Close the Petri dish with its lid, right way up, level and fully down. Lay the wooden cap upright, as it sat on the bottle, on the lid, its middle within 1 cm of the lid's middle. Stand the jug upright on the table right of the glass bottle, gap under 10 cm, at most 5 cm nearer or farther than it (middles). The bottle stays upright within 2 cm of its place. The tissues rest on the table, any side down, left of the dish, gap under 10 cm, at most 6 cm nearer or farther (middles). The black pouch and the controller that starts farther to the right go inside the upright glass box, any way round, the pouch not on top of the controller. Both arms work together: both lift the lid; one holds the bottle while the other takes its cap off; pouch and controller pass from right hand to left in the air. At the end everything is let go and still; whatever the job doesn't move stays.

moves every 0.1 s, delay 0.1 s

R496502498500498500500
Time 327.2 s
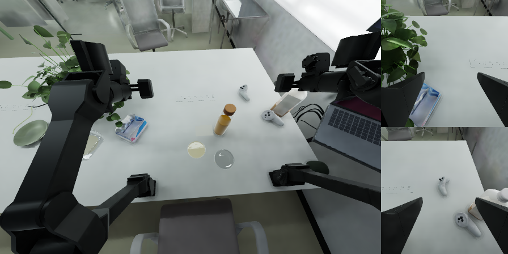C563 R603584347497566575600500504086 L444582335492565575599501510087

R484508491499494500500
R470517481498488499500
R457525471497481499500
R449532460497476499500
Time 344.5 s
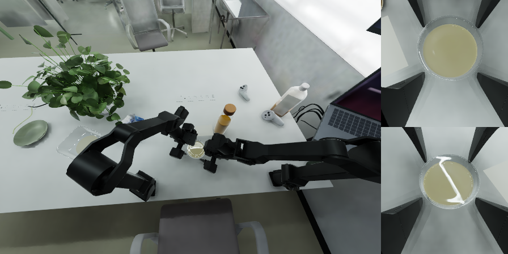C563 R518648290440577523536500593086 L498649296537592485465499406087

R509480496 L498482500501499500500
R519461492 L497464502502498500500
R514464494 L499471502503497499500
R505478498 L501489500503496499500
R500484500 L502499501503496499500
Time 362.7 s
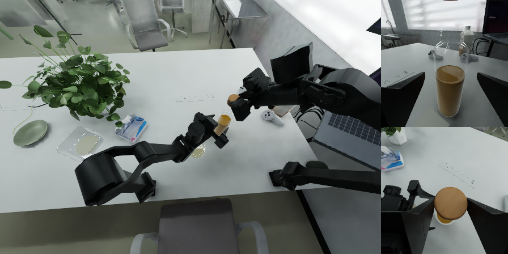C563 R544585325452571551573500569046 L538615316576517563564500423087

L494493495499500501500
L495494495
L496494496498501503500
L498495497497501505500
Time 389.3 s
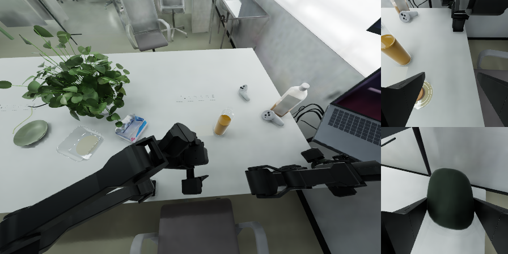C563 R657641267564574521531500405068 L515606267572569505507500400087

R499500502
R499498505501497500500
R497498511501494501500
R494498515500491501500
R491497521500487501500
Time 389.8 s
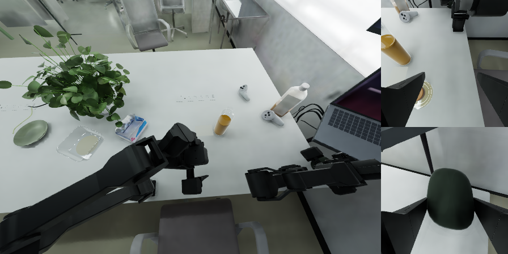C563 R656640270563573525537500407068 L515606267572569505507500400087

R489498524500486501500
R486496528500483501500
R481496529500480501500
R477495530500479501500
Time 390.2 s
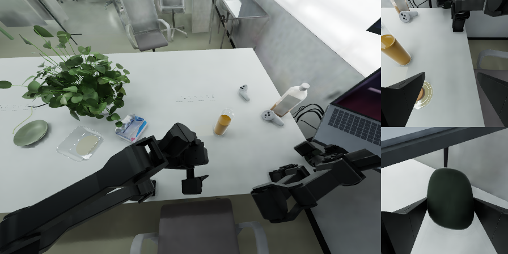C563 R651639280555575538556501417068 L515606267572569505507500400087

R472494531500476502500
R468494531499475502500
R465494528499475502500
R461494525499473501500
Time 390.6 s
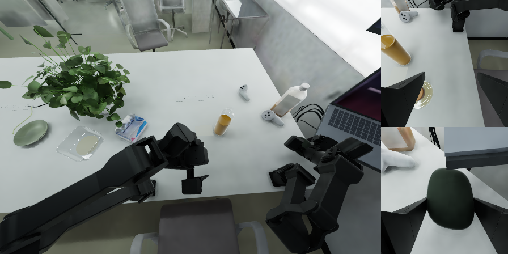C563 R640637293538576553580502440068 L515606267572569505507500400087

R458494521499472501500
R454494517499471502500
R453493512499471502500
R452493507499471501500
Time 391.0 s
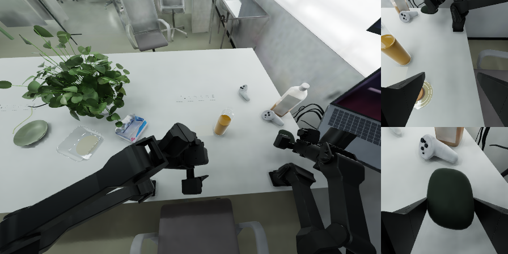C563 R623635301513578562597504475068 L515606267572569505507500400087

R452494502498471501500
R453494496498472501500
R456494491498473501500
R459494488498473501500
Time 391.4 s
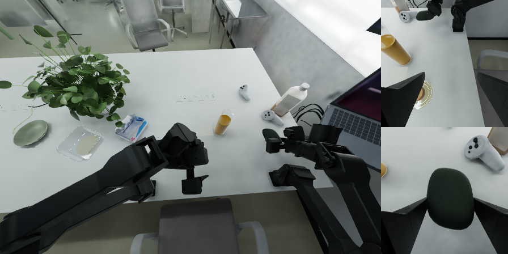C563 R603632301487579559599505515068 L515606267572569505507500400087

R462494485499475500500
R465495483499476500500
R469496481498477500500
R475495481498480500500
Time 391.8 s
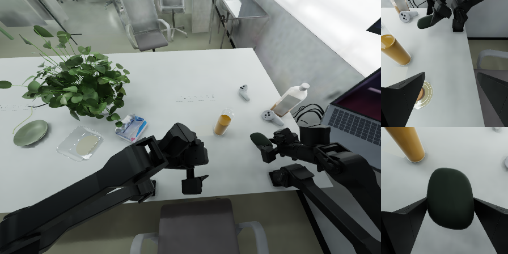C563 R588630295467580550588506548068 L515606267572569505507500400087

R478495481499481500500
R482496482499484500500
R486497484499486500500
R490498487499489500500
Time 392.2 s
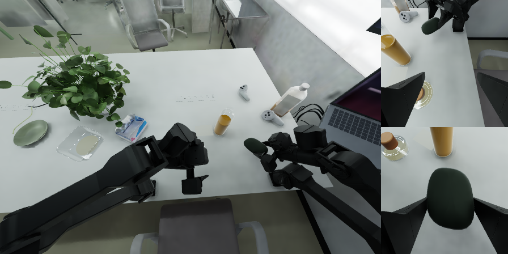C563 R580629288456581538573507568068 L515606267572569505507500400087

R493498491500492500500
R496498494500495500500
R498498498
hold
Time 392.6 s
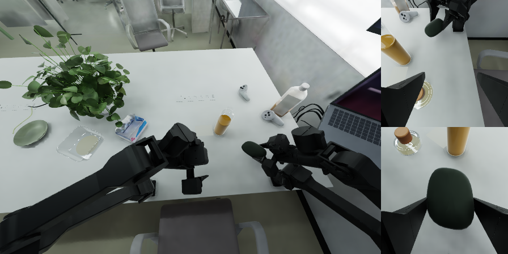C563 R577628285452581533566508575068 L515606267572569505507500400087

hold
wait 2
R496497500500498500500
R485491500501491500500
R469484499502482500500
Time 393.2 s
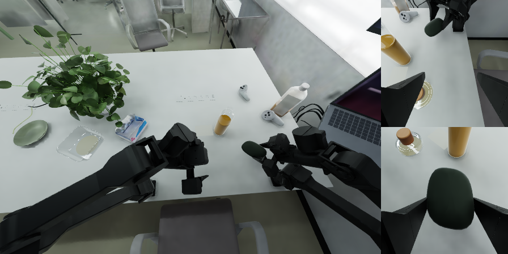C563 R576627285451581533563507577068 L515606267572569505507500400087

R453479497503474500500
R440477491504469501500
R433481482504467501500
R431485473504468501500
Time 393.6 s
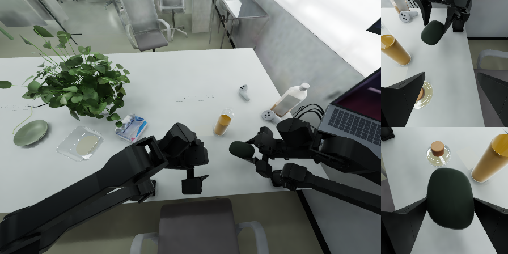C563 R556619282442580516532504595068 L515606267572569505507500400087

R436491468504472501500
R449496468503478501500
R469500478501486501500
R488500491500494500500
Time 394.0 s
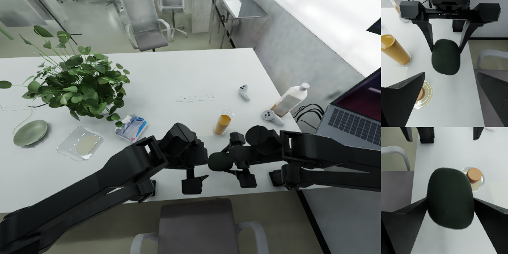C563 R533617270439579497496501600068 L515606267572569505507500400087

R497501498
hold
hold
hold
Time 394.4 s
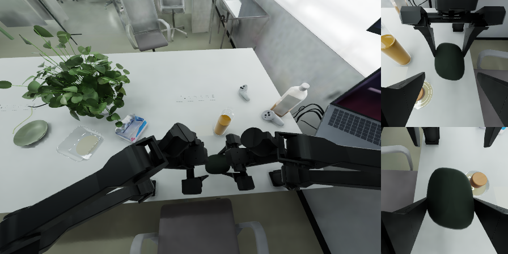C563 R531617269439579495493501600068 L515606267572569505507500400087

L503506500
L506511500500501500500
L508512501500502500500
L507511502
L506510501500502500500
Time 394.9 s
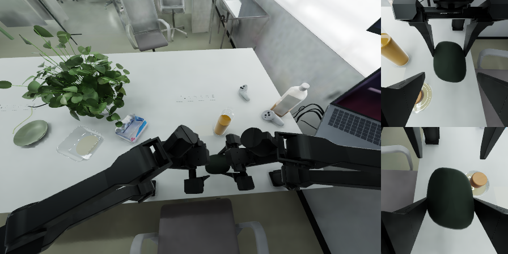C563 R531617269439579495493501600068 L517610267572569504506500400087

L506509501
L504507501
L504505501
L505505500
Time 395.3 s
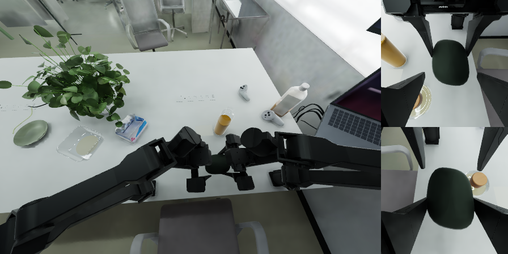C563 R531617269439579495493501600068 L519613267572569502504500400087

L505505500
L505505500
L505504500
L504504501
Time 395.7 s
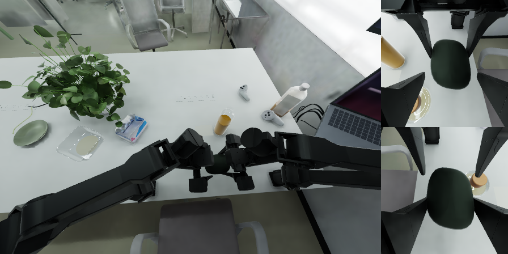C563 R531617269439579495493501600068 L521615267572569502503500400087

L503504501
L503503501
L503503500
L503503500
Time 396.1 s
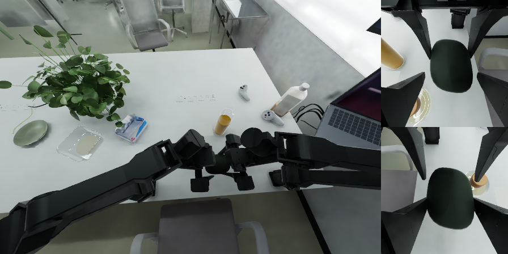C563 R531617269439579495493501600068 L522616267572569502503500400087

L503503500
L503503500
L504503500
L504503501
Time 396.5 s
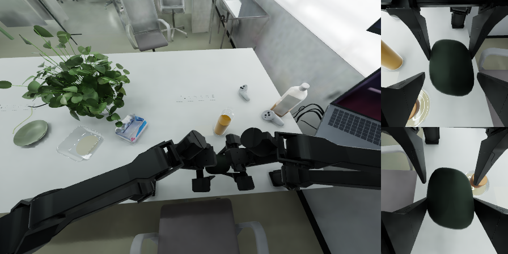C563 R531617269439579495493501600068 L524617267572569502503500400087

L504503501
L503503500
L502502500
L501501500500500500495
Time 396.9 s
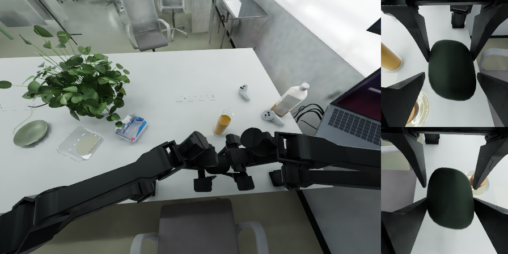C563 R531617269439579495493501600068 L525618267572569502503500400087

L500500501500500500495
L500500501500500500490
L500500500500500500490
L500500500500500500490
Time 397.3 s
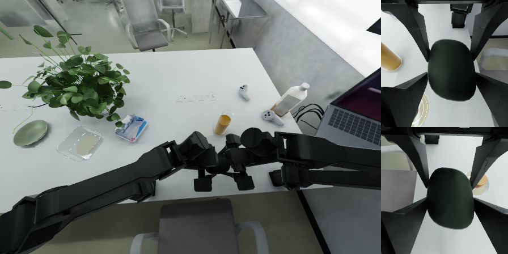C563 R531617269439579495493501600068 L525619267572569502504500400073

L500500500500500500490
L500500500500500500490
L500499500500500500490
L500500500500500500490
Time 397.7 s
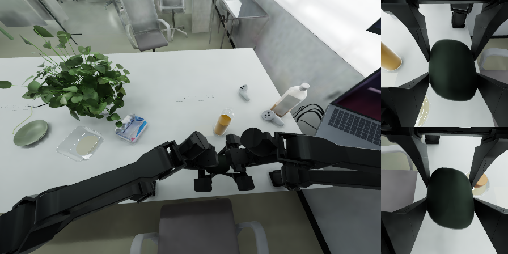C563 R531617269439579495493501600068 L525619267572569502504500400068

L500500500500500500495
L500500500500500500495
L500500500500500500495
L500500500500500500505
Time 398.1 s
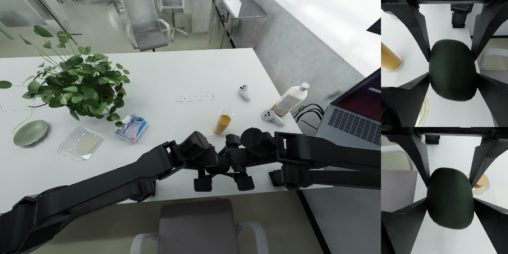C563 R531617269439579495492501600068 L525619267572570503504500400068

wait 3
R500500500500500500519
R501500500500500500519
R500500500500500500512
hold
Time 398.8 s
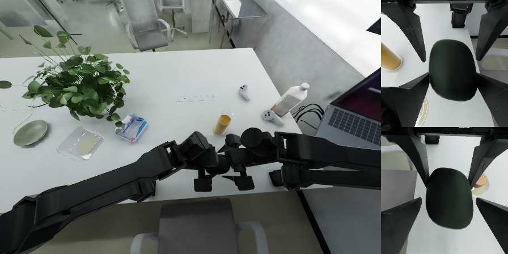C563 R531617269439579495493501600088 L525619267572570502504500400068

hold
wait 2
R515483501 L485485499
R530467502 L470470498
R525470504501502501500 L477477498
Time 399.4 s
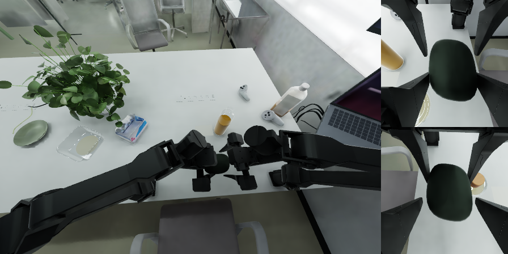C563 R534613269439579495493501600086 L522615267572570502504499400068

R514483505501503501500 L492493499
R508490506500504501500
R509489507500505502500
R509489507501504501500
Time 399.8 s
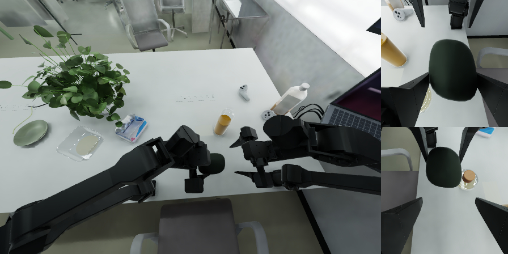C563 R540606272438579498497500600086 L518611267572570502503500400068

R508489507501504501500
R508489507501504501500
R506492505500503501500
R507493504500504501500
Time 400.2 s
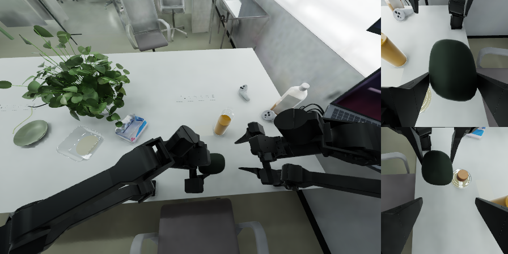C563 R543601274437578503503499600086 L518611267572570502503500400068

R508492505501505501500
R509490506501505502500
R509490506501505502500
R508491505501504501500
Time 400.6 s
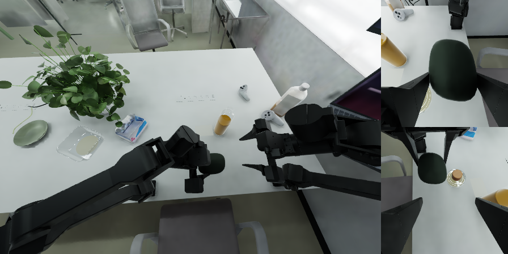C563 R547598277436576507509498600086 L518611267572569502503500400068

R507493504501504501500
R507494505500504501500
R506494504500503501500
R505494503501503501500
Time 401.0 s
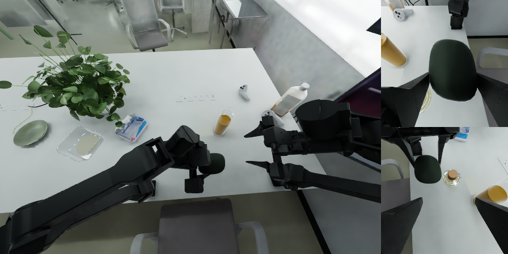C563 R549595279436576511515498599086 L518611267572569502503500400068

R504495502
R504496502501502501494
R504496502500502501494
R504496502500502501488
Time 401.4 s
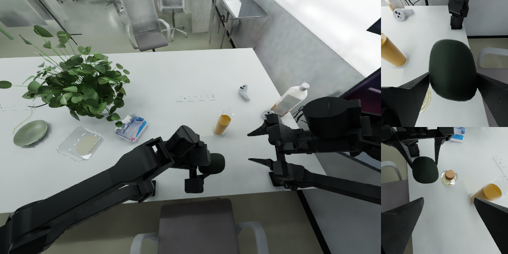C563 R551593279435575514518497598080 L518611267572569502503500400068

R504496502500502501493
R504497501500502500495
R504496501501502500506
R504497502
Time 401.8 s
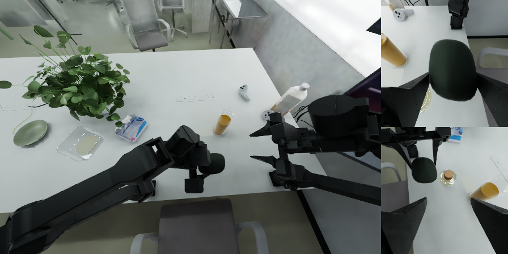C563 R553592280435574515520497598072 L518611267572569502503500400068

R503497502500502501500
R504497502
R503496501500502501500
R504497501
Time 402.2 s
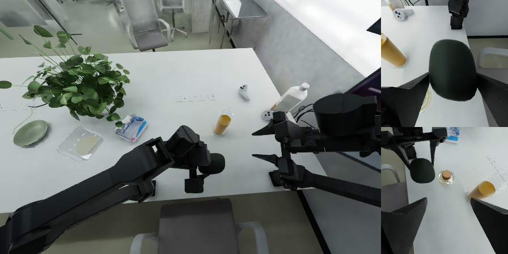C563 R554591281435574517523497597071 L518611267572569502503500400068

R503496501501502500500
R504496502
R502498500
hold
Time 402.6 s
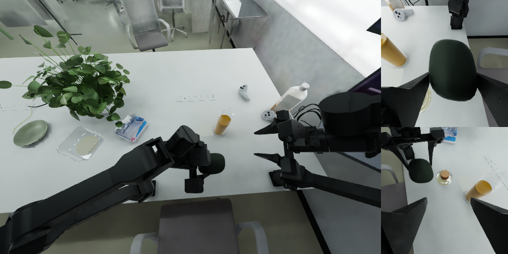C563 R555590281435574520525496597071 L518611267572569502503500400068

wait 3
L499500502500499500500
L496500507500496500500
L492501515499492501500
L487502522499488502500
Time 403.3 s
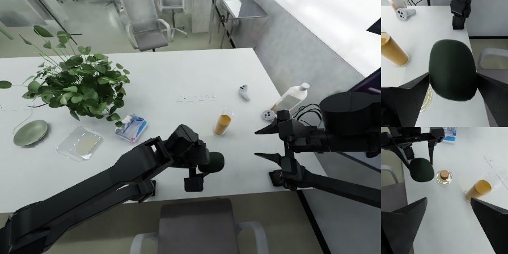C563 R555590281435574520525496597071 L517611269572569505507500400068

L481502527498484503500
L475502532498480503500
L469502535497477503500
L463503536497474503500
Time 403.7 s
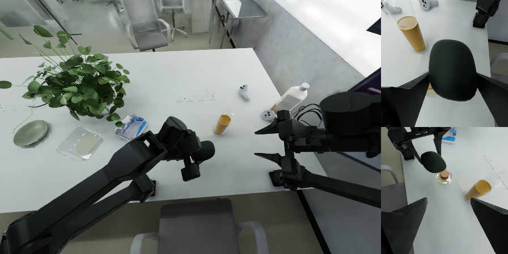C563 R555590281435574520525496597071 L508612280566572519531498405068

L457503535496472503500
L451503532496470503500
L446503528495468503500
L441504522495466503500
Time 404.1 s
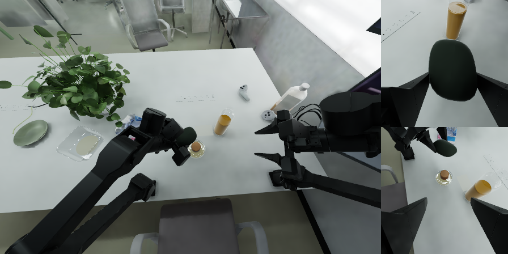C563 R555590281435574520525496597071 L491613293551577539566495425068

L439503516495465502500
L438503509494465502500
L438503502494465502500
L439503495494465501500
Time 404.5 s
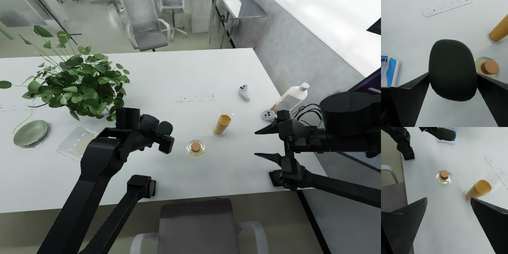C563 R555590281435574520525496597071 L467614299525582552593494465068

L442503489495465501500
L446502483495466500500
L452502478495467500500
L457502474495468499500
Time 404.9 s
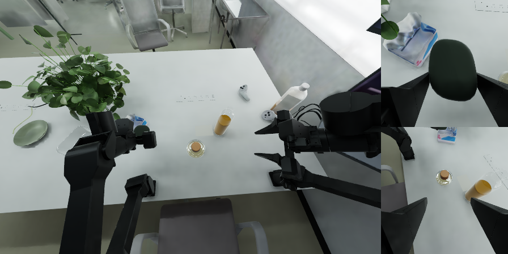C563 R555590281435574520525496597071 L445615294499586552599494513068

L464502472496471499500
L470502471496473499500
L476502473496476499500
L480501475497478499500
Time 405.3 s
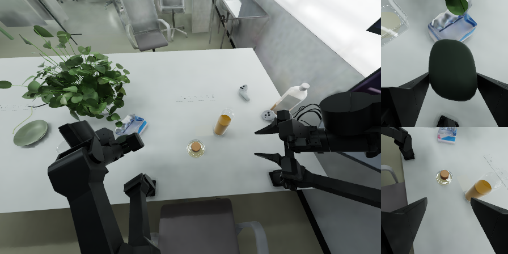C563 R555590281435574520525496597071 L431616284481589542586494551068

L485501478497481499500
L490500482498486499500
L493500487499490499500
L496500492499494500500
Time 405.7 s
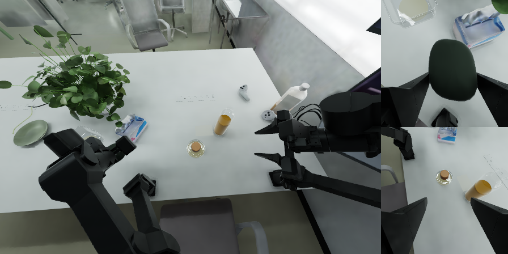C563 R555590281435574520525496597071 L425616276473590533571495571068

L499500497
hold
hold
hold
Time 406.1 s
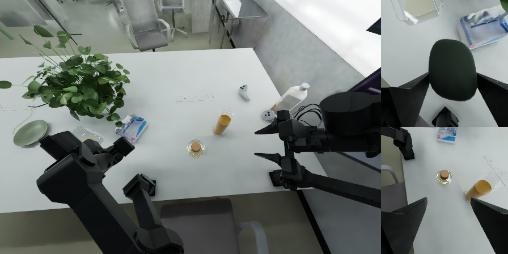C563 R555590281435574520525496597071 L425616274472590532568496573068

hold
L498500502
L490498506500498500500
L479495511500496501500
L468494516501494502500
L458496519501493502500
